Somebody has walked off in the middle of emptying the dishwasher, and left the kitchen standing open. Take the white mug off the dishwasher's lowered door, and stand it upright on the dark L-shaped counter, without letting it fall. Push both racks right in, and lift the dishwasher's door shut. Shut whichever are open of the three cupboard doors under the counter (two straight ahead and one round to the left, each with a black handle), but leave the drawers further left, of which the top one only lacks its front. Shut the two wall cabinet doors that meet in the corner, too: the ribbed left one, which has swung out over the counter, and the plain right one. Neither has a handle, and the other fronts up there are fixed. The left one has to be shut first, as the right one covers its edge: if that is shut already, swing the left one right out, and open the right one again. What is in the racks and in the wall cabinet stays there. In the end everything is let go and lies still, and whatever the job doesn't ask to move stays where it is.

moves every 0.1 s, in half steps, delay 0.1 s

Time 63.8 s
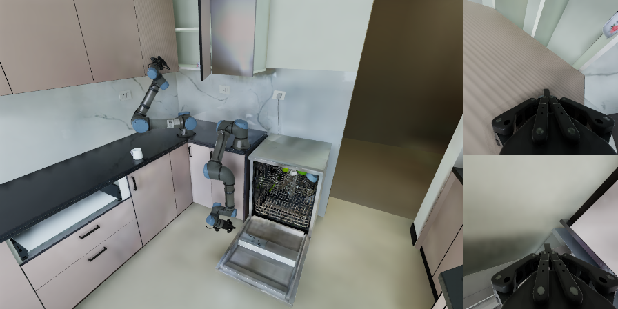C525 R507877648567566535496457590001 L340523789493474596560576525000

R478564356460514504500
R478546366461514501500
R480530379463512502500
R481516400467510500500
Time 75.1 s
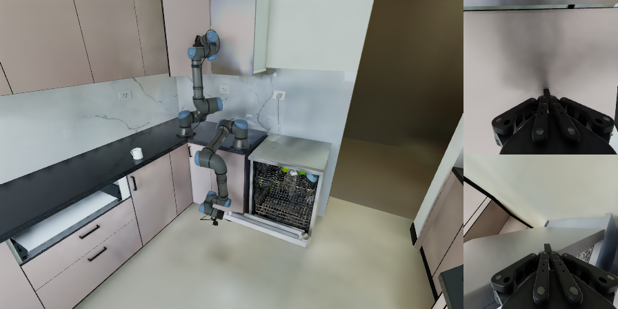C525 R511825619592539494486546587001 L421496775444520581500597476000

R511472519496496495500 L485500520
R512474521496496495500 L487498519497504499500
R513472523497496495500 L488500521
R513472523498496496500 L488500521497504499500
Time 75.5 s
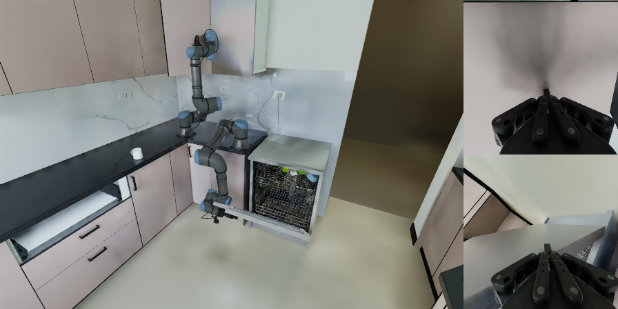C525 R513820622593537495485550585001 L418495778445521581499597474000

R515472522498496496500 L488500521
R513474523496496497500 L489500519
R514474524497496495500 L490500520497502499500
R514474524497496495500 L490500520
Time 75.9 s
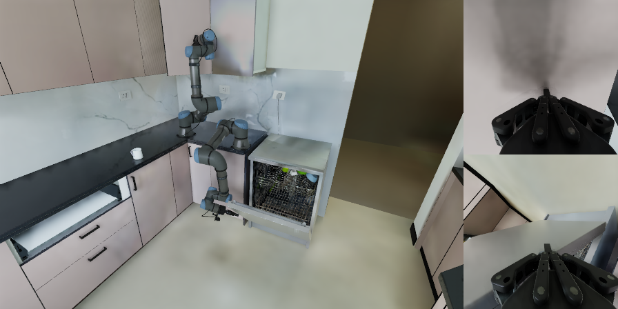C525 R515815625594535497483552584001 L417495781446522581499596473000

R514474524 L491500522497504499500
R515476526500498496500 L492500521
R515476526500498496500 L491502522497504499500
R515476526500496496500 L491500522
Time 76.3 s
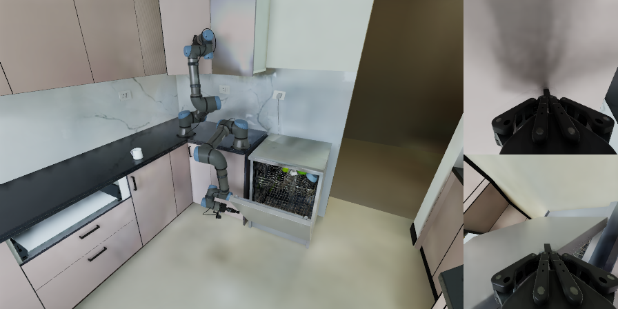C525 R517811629594533498483554583001 L415495785448523582499596472000

R515476526 L492500521497504499500
R515478526500496496500 L493500523
R516478528 L495502522497504499500
R516478530500496496500 L493502523497504499500
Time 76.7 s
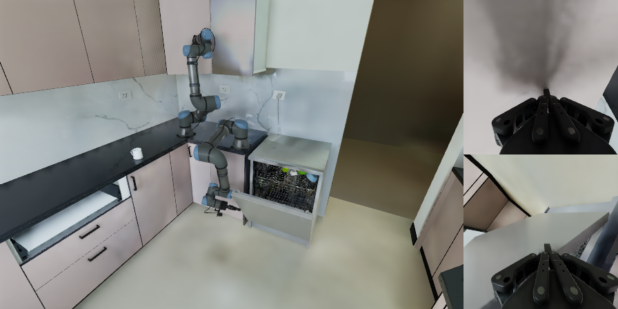C525 R519807632595531500483555582001 L414496788449524583499596471000

R516478530 L495500522
R516480528500496496500 L493500523497504499500
R516480530 L496500524
R516480530500496496500 L496502524497506499500
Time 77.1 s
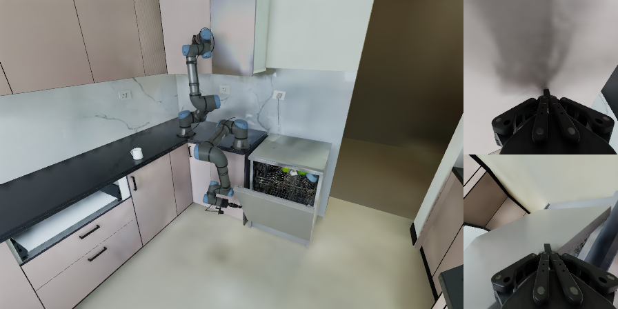C525 R522803637596529501482556581001 L413496792452526584499595470000

R517480532 L498502523
R517480532500496496500 L496502524
R515480532 L496500524500504500500
R515482531502496495500 L496500524
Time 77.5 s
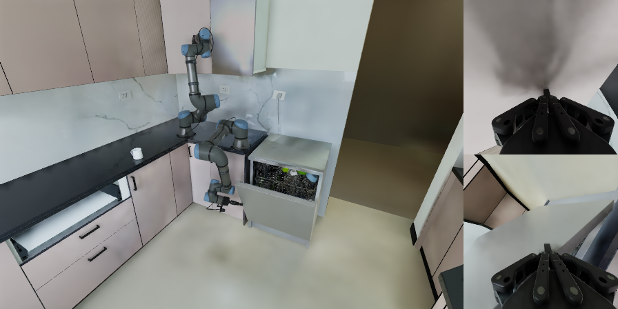C525 R524800641596527503482557580001 L413496796453526584499595470000

R515484532 L498502523497506499500
R517484532 L500502522
R516482534503498496500 L500502524497504499500
R516484534 L500500522500504500500
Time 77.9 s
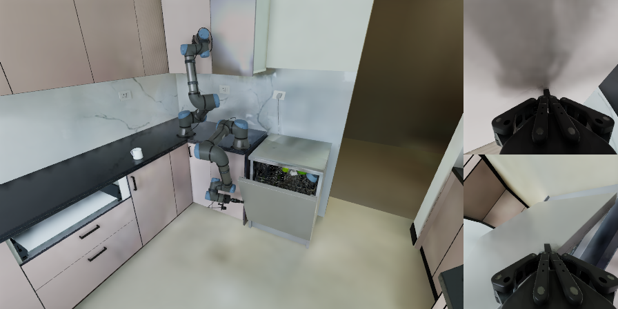C525 R527796646597526504482557580001 L413496800456527586498595469000

R515484532502496495500 L500502524500506500500
R516484534 L500502522
R516486534 L502502523497504499500
R517486536501498497500 L501500521497504499500
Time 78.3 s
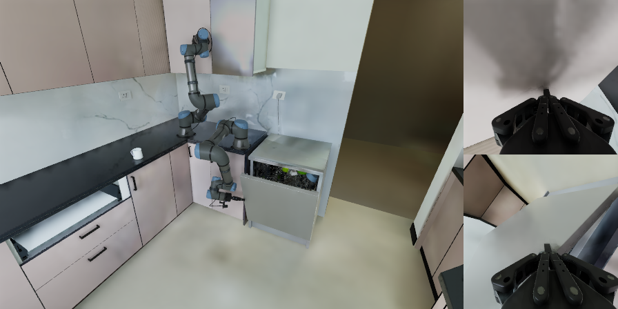C525 R529793651597524506482557580001 L413496803458527587497595469000

R516488534 L502502523
R518488538503496496500 L502502523499506498500
R518488538503496496500 L502502523
R518488538503496496500 L502500523499506498500
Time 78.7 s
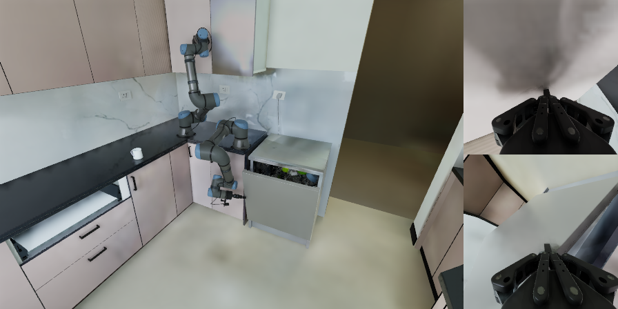C525 R531791655597522507481558580001 L413496807461528588497595468000

R516490539 L501500521
R515490537503498496500 L504502522498506501500
R515492535 L503502521
R513492532503496496500 L502502519500506500500
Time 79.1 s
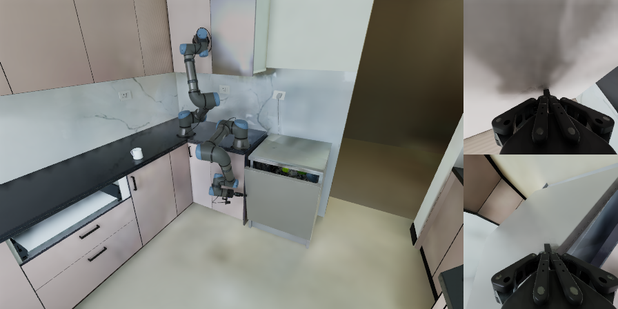C525 R533790660597521508481558579001 L414496810463528588496595468000

R512492530 L501500517
R511494528 L502502514
R511494528 L502502514497502499500
R511496523501498497500 L502502513
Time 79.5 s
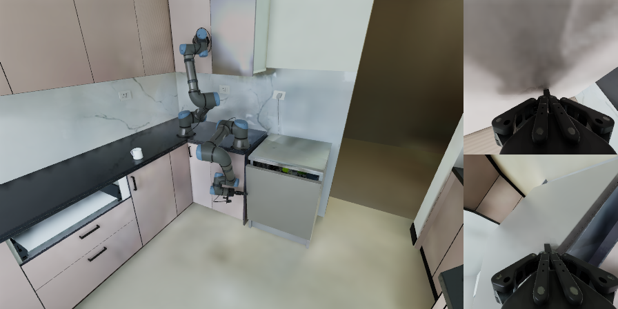C525 R535788664598520509481558579001 L414496813465528589496595468000

R510494522 L502500513499504498500
R508496521 L501500511
R507496519 L500500509
R507498519504498498500 L500502509
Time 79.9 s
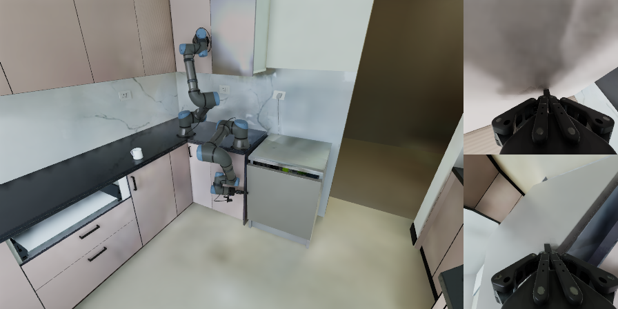C525 R536788666598519510481558579001 L415496815467529590496595468000

R507496519 L502502508498502501500
R506498517 L502502508
R505498515 L501500506
R505498515 L501500506
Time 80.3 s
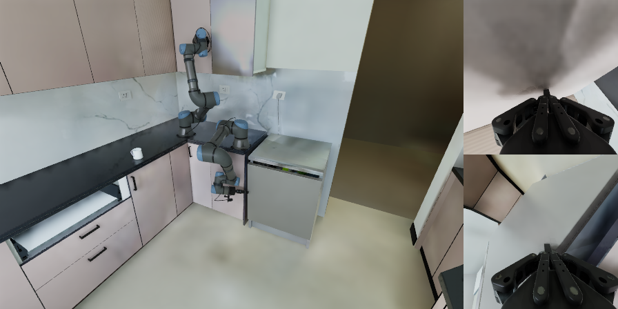C525 R537787668598518511481558579001 L415497816467529590496595468000

R505498515 L501500506
R504498513 L501500506
R504498513 L500500504500502500500
R504498513 L500500504
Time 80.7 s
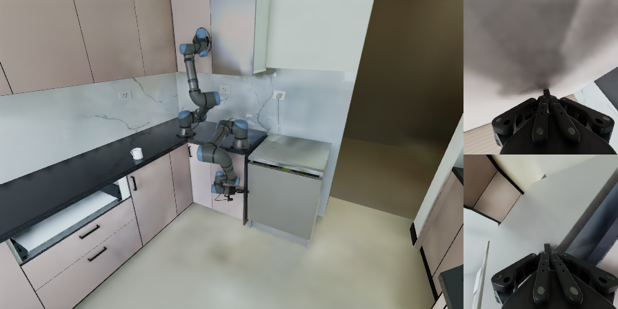C525 R538787668598518511481558579001 L415497816467529590496595468000

R504498513 L500502504
R504498513504498498500 L501502506
R504498513 L501502506
R504498513 L500500504
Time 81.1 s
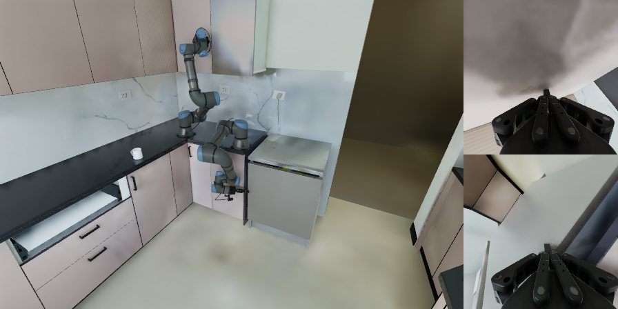C525 R538786670598518511480557580001 L415497817468529590495595468000

R505498511 L500500504500502500500
R506498513 L500500504
R504498513 L502500504
R503500512
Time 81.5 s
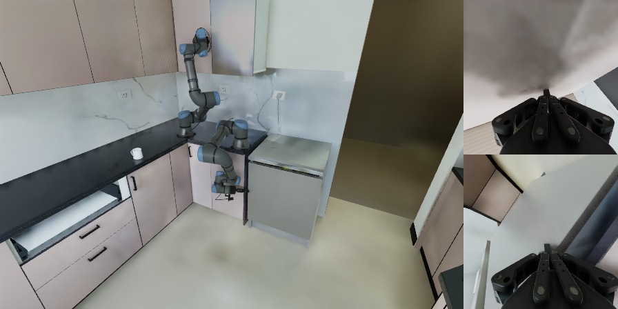C525 R539786670598518511480558579001 L415497818468529590495595468000

R502500508
R502500508
R502498508
R502498508
R502498508
R502498508
R502498508
R502498508
R502500508
R502500508
R502498508
R502498508
R496498497 L494498492
R492498488 L489496481
R492498488 L489496481
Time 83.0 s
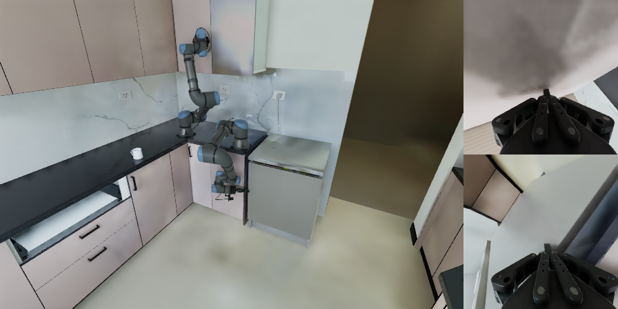C525 R538786670598517512480557580001 L415497817469529590495595468000

R490496485498500501540 L491494480500498500540
R490494483498500501540 L491494482500498500540
R490492483500500500540 L491494480500498500540
R490490483500500500540 L489490481500500500540
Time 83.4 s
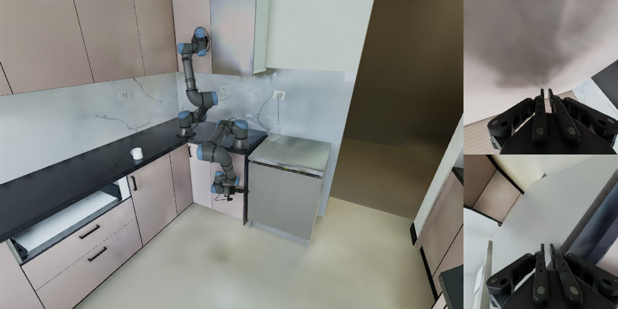C525 R537785667598518512480557579020 L413496814468529590495595468017

R489486481500500500540 L488486479500498500540
R488482475498502501540 L487480477501498502540
R489480477498502501539 L487478477503498501540
R491476480501502502527 L489474481503500501529
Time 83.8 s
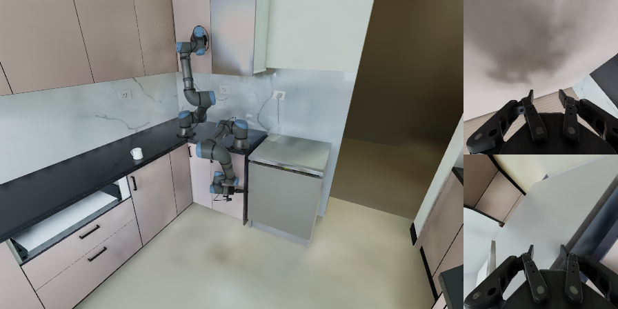C525 R535783663598518511480558579067 L411493810467529590495595468065

R492474484501502502515 L491472482503500501517
R494478492 L494478487503498501505
R496484495 L496486491
R497492499 L498494496
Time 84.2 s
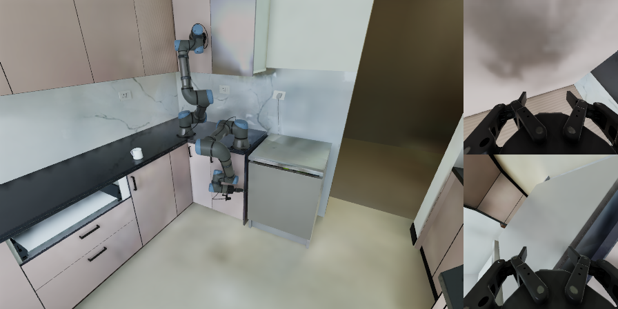C525 R534779660598519510481558579088 L410489808467527590494595469087

R501496502 L499496498
hold
hold
hold
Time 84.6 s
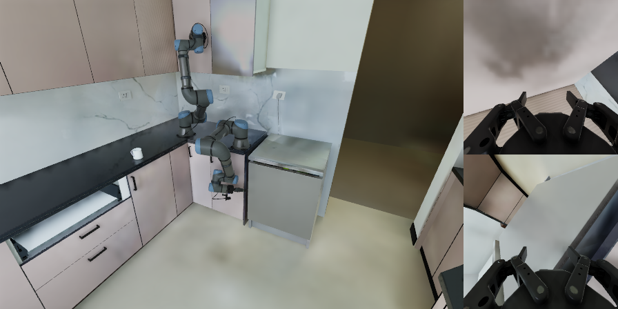C525 R533778660598519510481558579088 L410488807467527590494595470087

hold
hold
hold
hold
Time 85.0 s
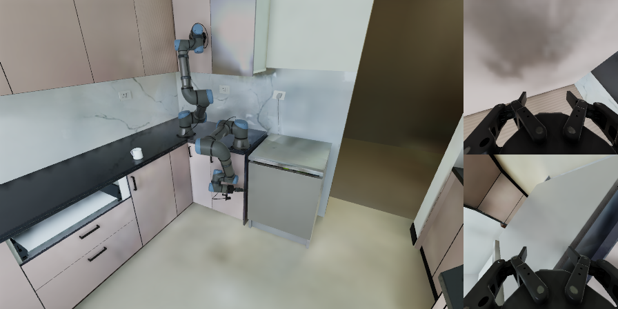C525 R533778660598519510481558579088 L409488807467527590495595470087

hold
hold
hold
hold
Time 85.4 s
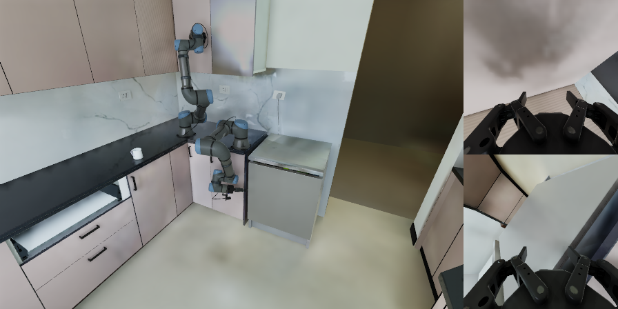C525 R533778660598519510481557580088 L409488807467527590495595470087

hold
hold
hold
hold
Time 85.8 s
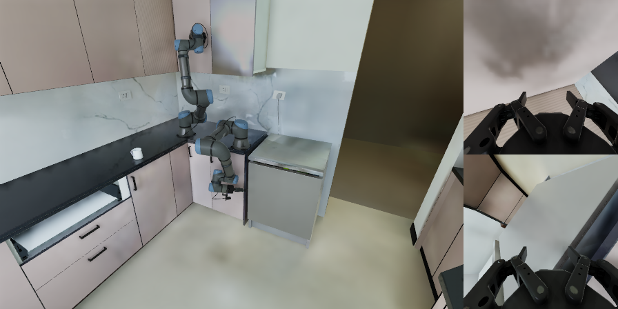C525 R533778660598519510481557580088 L409488807467527590495595470087

done
